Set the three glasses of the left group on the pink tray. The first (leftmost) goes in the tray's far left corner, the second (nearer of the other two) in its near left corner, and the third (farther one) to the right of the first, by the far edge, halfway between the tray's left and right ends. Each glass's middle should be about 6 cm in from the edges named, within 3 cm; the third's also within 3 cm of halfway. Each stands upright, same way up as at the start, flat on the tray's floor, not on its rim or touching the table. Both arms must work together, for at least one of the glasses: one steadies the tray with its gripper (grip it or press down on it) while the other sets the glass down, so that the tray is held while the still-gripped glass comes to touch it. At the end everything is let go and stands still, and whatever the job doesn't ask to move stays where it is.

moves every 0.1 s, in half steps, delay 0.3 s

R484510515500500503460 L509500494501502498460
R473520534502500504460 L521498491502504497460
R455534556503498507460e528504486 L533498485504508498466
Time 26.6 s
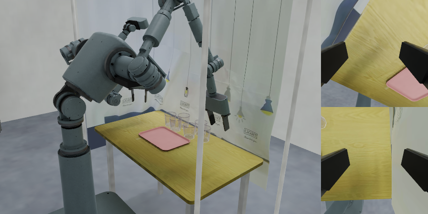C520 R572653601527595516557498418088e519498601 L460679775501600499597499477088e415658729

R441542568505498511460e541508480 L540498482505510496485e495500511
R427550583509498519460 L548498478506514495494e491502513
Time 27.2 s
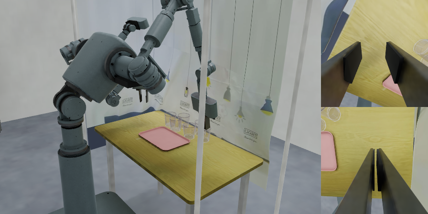C520 R554664620514597522559509420000e526503602 L472679770505600504594497467039e415658729

R421566586510494524500 L553504474510522493500e487504515
R423570583508496523500e558578525 L550506475510522493500
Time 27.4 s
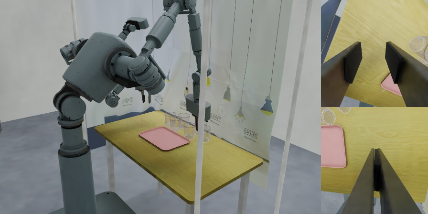C520 R546670629506597525558517420000e529508606 L477679767508599506592495460039e415658728

R422570584507498525500e556584525 L552508473509522491500
R423574585509496521500 L552510473509522491500
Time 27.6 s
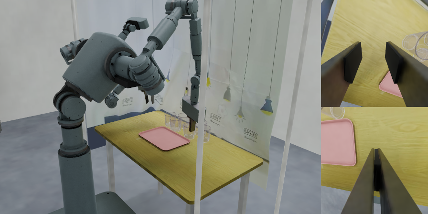C520 R537677638496596528559525423000e534514610 L483679764512599509588494454039e415658729

R424580581508496520500 L550510475510520493500
R429586574504500518500e514604549 L550512475510518493500
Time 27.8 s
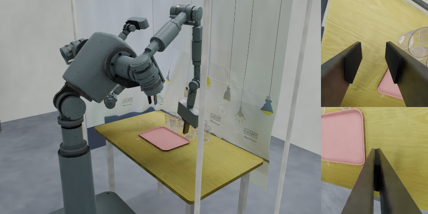C520 R529684647487594531556532424000e539523612 L488680762516598511584493447039e414659729

R436592572503498512500 L552514473507518493500e497500510
R449580554503500507500 L545512476506514495500e498498513
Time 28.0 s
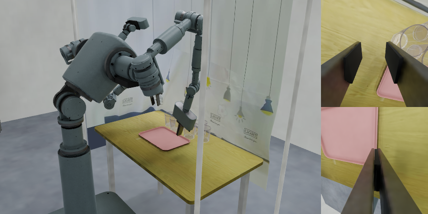C520 R521691656480592534555539426000e543533616 L494681759519597514580493441039e414659728

R464568536 L538510481505510496500
R479546522 L531508485502508497500
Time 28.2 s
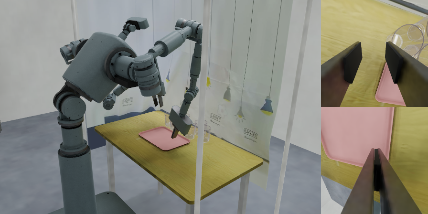C520 R515700664475590535553543427000e544543621 L499683756522596515576493435039e414659729

R490528510 L521506488502506497500
R496514505 L512502494
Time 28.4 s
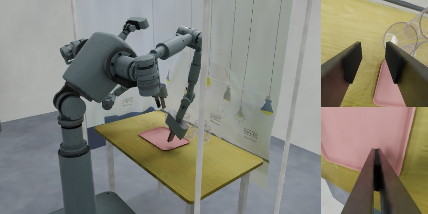C520 R511707668475590535553544427000e544551623 L502684754524596516574493433039e414659729

R500506503 L504500498
R502504501
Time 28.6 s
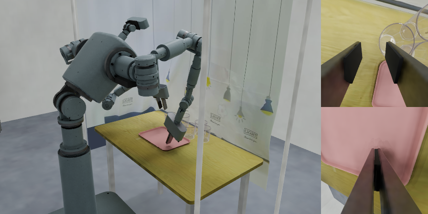C520 R509710669474590535553544427000e545554624 L505685753525595517573493432039e414659729

R502504501
hold
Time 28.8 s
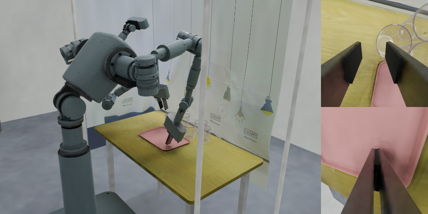C520 R509710669474590535553544427000e545555624 L505685753525595517572493431039e414659729

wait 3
R500502500
R500506500
R500508500
R500506500
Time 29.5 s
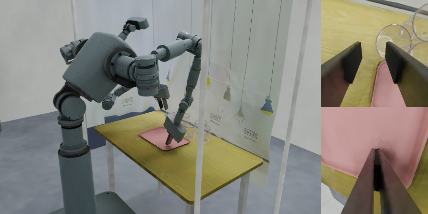C520 R509711669474590535553544427000e545556624 L505685753526595517572493431039e414659729

hold
R500502500
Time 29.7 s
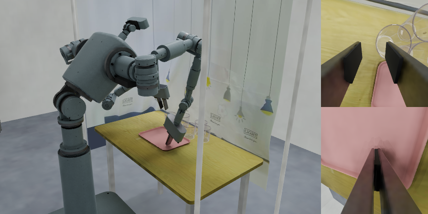C520 R509712669475590535553543427000e545556624 L505685753526595517572493431039e414659729

R500504500
R500504500
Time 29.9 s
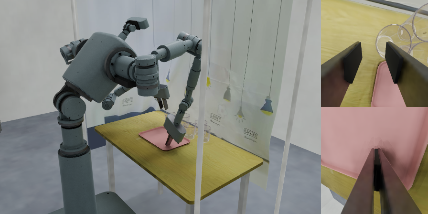C520 R509712669475590535553543427000e545557624 L505685753526595517572493431039e414659729

hold
hold
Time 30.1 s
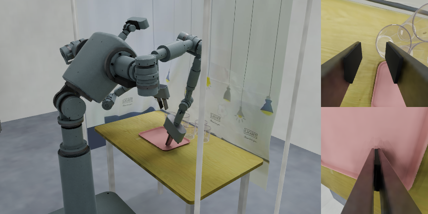C520 R509712669474590535553543427000e545557624 L505685753526595517572493431039e414659729

hold
R500502500
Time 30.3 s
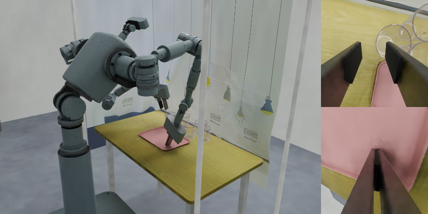C520 R509713669474590535553543427000e545557624 L505685753526595517572493431039e414659729

L510520500499500502491
L517540500499500502491
L518554503
L516560505
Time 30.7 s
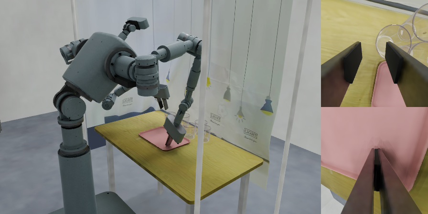C520 R509713669474590535553543427000e545557624 L506686753526595517572493431033e414659729

L509544504
R500502500 L505528504
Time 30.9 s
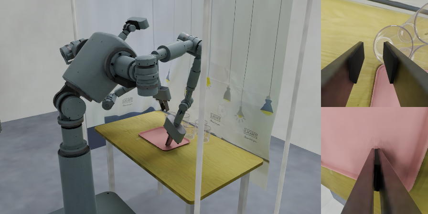C520 R509713669474590535553543427000e545557624 L509691753526595516571493430031e414659729

L502514504500500500469
L499504502500500500469e497498510
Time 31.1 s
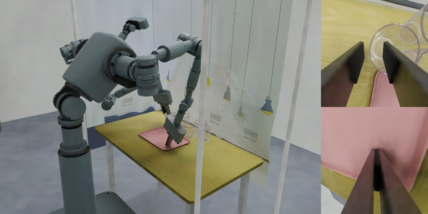C520 R509713669474590535553543427000e545558624 L510696753526595516571493430031e413660728

L500500500500500500486
L500500500500500500493
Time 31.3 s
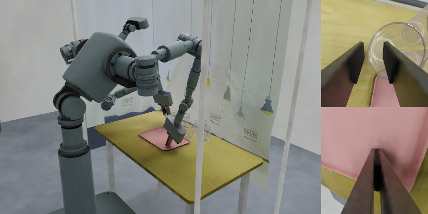C520 R509713669474590535553543427000e545558624 L511698753526595516571493430014e413660729

L500502500500500500493
L500500500500500500493
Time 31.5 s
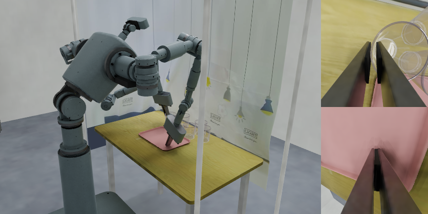C520 R509713669474590535553543427000e545558624 L511698754526595516572492431008e412660729

hold
R500502500
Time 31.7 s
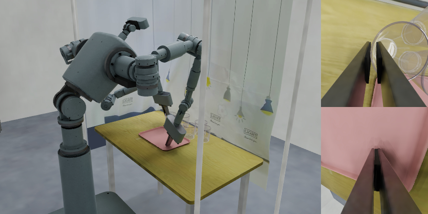C520 R509713669474590535553543427000e545558624 L511698754526595516572492431008e412660729

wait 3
L500486500
L500472500
L491450499500498500493
R500502500 L485430497
L455442477501496498493
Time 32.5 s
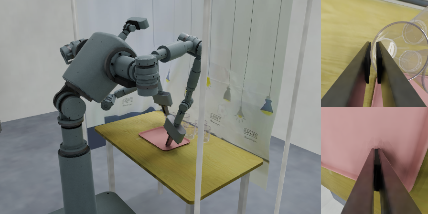C520 R509713669474590535553543427000e545558624 L509697753524596516572493431008e413659730

L427458457501494498493
L427482430500494500493
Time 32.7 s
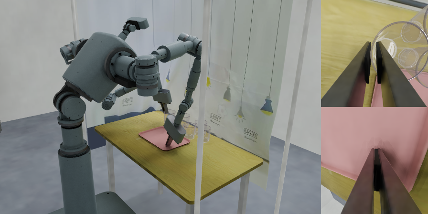C520 R509713669474590535553543427000e545558624 L507690753524596516572494431008e414659730

L444496410500494500493
L471522400497494500493
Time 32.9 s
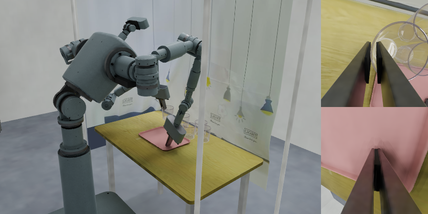C520 R509713669474590535553543427000e545558624 L500684749524595518574494433008e412661727

R500502500 L494540402e477516464
L500552438500498500493e473512493
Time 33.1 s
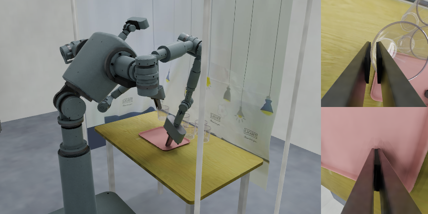C520 R509713669474590535553543427000e545558624 L494684740524595519576494435008e408663722

L500558476
L497548493
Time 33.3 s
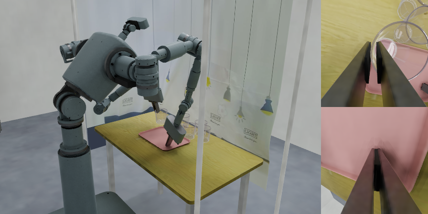C520 R509714669475590535553543427000e545558624 L494686732524595518577493436008e406665718

L497532498
L497518500e490500520
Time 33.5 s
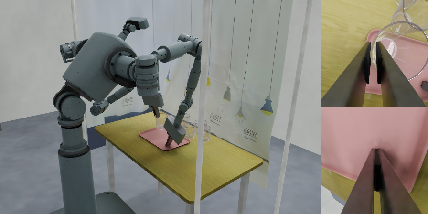C520 R509714669475590535553543427000e545558624 L494694727524595518577493437008e403666717

L499510502e495498524
L500504503
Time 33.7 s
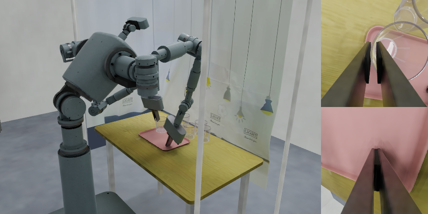C520 R509714669475590535553543427000e545558624 L493697726523596518577493437008e401667718

hold
hold
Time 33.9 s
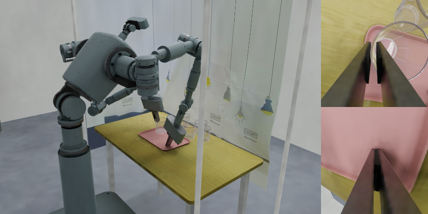C520 R509714669475590535553543427000e545558624 L494698726524595518577493437008e400667719

hold
L499500502500498500523
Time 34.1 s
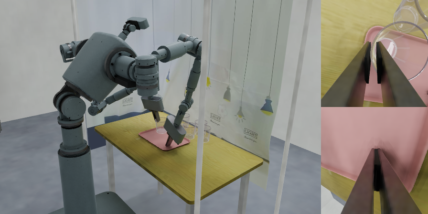C520 R509714669475590535553543427000e545558624 L494698726524595518577493437008e400667720

L499500502500498500523
L500500500500500500513
hold
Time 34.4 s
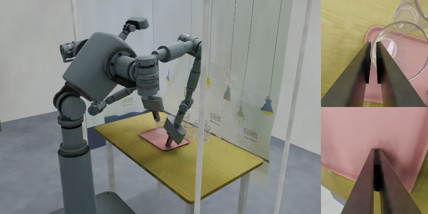C520 R509714669475590535553543427000e545558624 L494698727524595518577493437017e400667720

hold
hold
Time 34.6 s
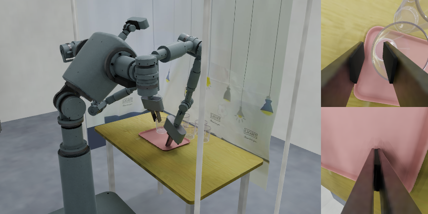C520 R509714669475590535553543427000e545558624 L494698727524595518577493437031e400667720

L497482498
L495464496
L506446499500504500500
L514432501500506500500
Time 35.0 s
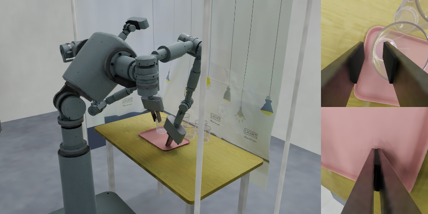C520 R509714669475590535553543427000e545558624 L493697727523596519578493437031e401667720

R500502500 L551452512501510498507
L582478523500514497507e561466539
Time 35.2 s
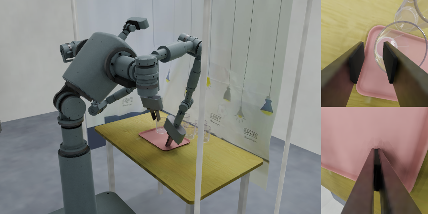C520 R509714669475590535553543427000e545558624 L493692726523596519577494437031e404666720

L580492526500512500500e555466540
L572496527501510498500
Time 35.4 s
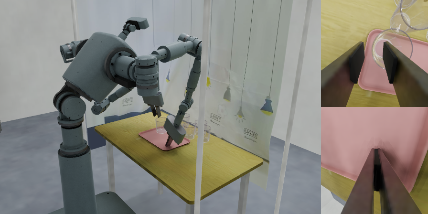C520 R509714669474590535553544427000e546558624 L497687727524595518575493434035e409663722

L553498519501506498500
R500500500 L537498514500504500500
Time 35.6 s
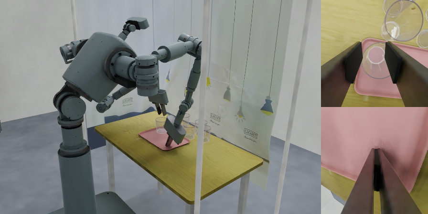C520 R509714669474590535553544427000e546559624 L506686729525595516571493430037e414660725

L520498507
R500500500 L506498502
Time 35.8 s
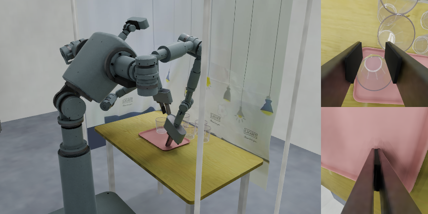C520 R509714669474590535553544427000e546559624 L512686732526595516569493428037e418658728

R500500500
hold
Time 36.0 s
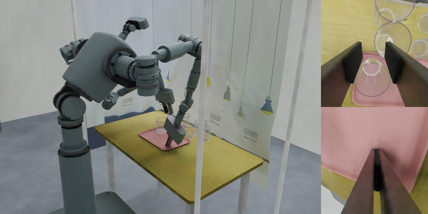C520 R509714669474590535553544427000e546559624 L514686733526595515569493428037e420657728

L508520503502500501493
L514538505502500501493
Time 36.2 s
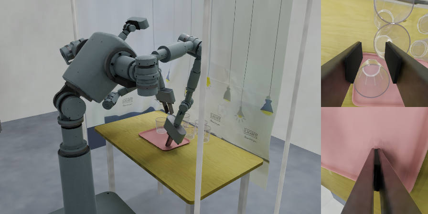C520 R509714669474590535553544427000e546559624 L514686732526595515569493428037e420656728

L514550508
L514556508
L508542506
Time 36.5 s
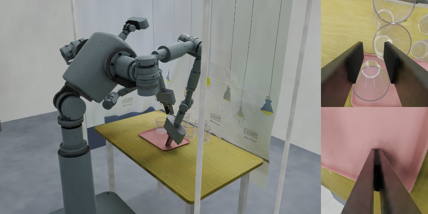C520 R509714669474590535553544427000e546559624 L516689733526595516568493427031e420656728

L505526504
L503512502500500500469
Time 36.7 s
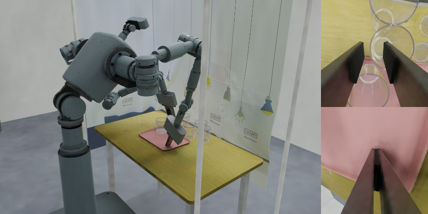C520 R509714669474590535553544427000e546559624 L518695733527595515568493427031e419657728

L499504502500500500469
L500502500500502500486
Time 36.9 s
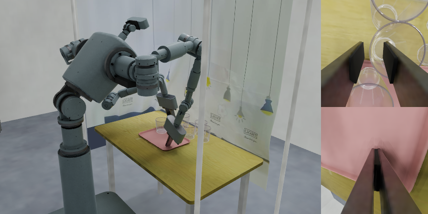C520 R509714669474590535553544427000e546559624 L519697734526595516568493427031e419657728

L500502500500500500493
L500500500500500500493
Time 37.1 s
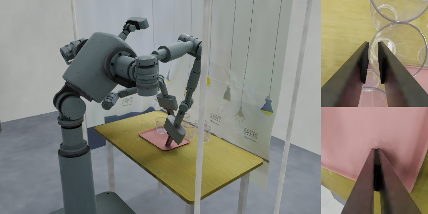C520 R509714669474590535553544427000e546559624 L519698734526595515568493427008e418657728

L500500500500500500493
hold
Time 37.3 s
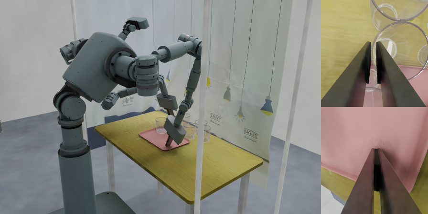C520 R509714669474590535553544427000e546559624 L519698734527595515568493427008e418657728

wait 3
L503484502
L506468505
L502440501500496500493
L498418496500492500493
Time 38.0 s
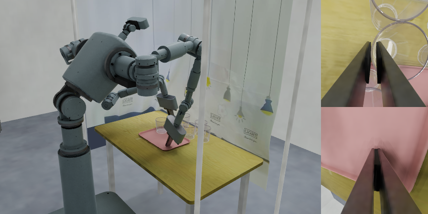C520 R509714669474590535553544427000e546559624 L519698734526595516568493427008e419657729

L491398489500484497493
L482384484500478497493
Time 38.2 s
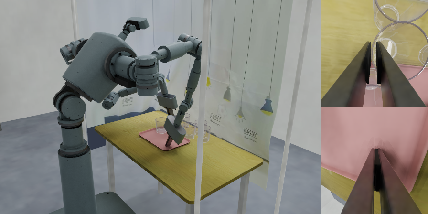C520 R509714669474590535553544427000e546559624 L518695735525596516569494428008e420656729

L452406468500476497493
L422432454500472497493
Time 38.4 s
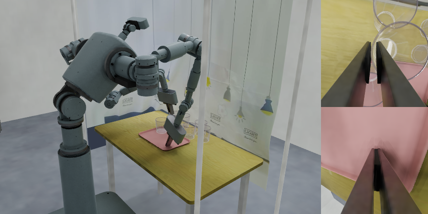C520 R509714669474590535553544427000e546559624 L516683734523596517573495432008e425653727

L399468442500470500493
L394490435500470500493
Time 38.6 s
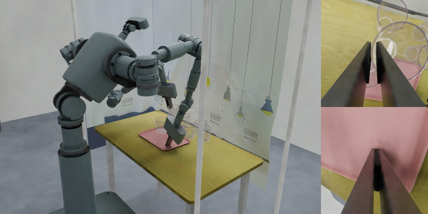C520 R509714669474590535553544427000e546559624 L512671732523595520580494440008e428653724

L389504435498472499493
L391504436498472499493
